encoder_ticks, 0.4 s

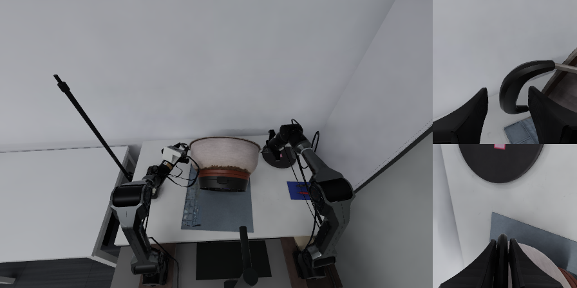R joints 9 107 -95 5 60 92, 445 -206 177, 36 14 -92, -93 -6 -37, 12. L joints 2 109 -50 37 -55 -22, 488 210 168, 89 -45 -10, -45 -89 -4, 42. Camera -122 44 891, 65 0 -76, -3 -100 -2
2149,3266,973,2108,2732,3090,12,2067,3288,1479,2469,1424,1802,42

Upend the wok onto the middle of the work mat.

2149,3266,973,2108,2732,3090,0,2070,3302,1468,2465,1363,1813,42
